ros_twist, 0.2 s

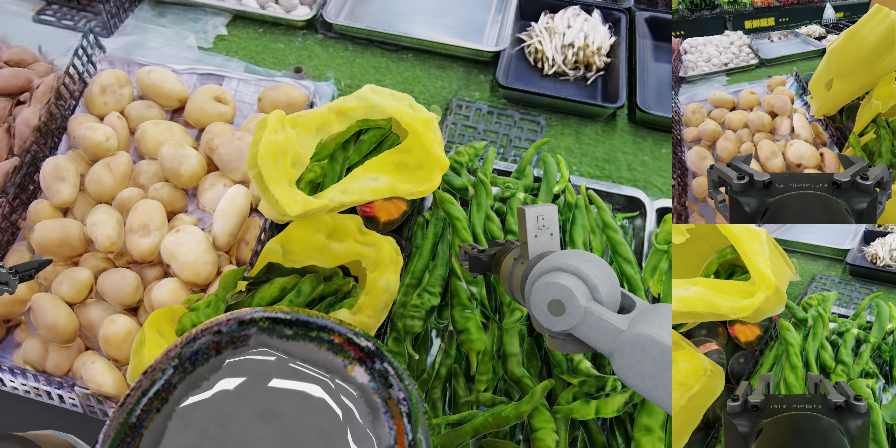R 517 -100 171, 58 31 -75, 41 -91 -5, 42. L 301 465 291, 74 -30 -60, -38 -93 0, 102. Camera -35 -39 1069, 51 14 -85, 26 -96 0

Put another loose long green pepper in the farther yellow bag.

right_twist: {linear: {x: 0.000, y: -0.011, z: -0.034}, angular: {x: -0.05, y: -0.04, z: 0.08}}
right_gripper: {position: 0.042}
left_twist: {linear: {x: 0.000, y: 0.000, z: 0.000}, angular: {x: 0.00, y: 0.00, z: 0.00}}
left_gripper: {position: 0.102}
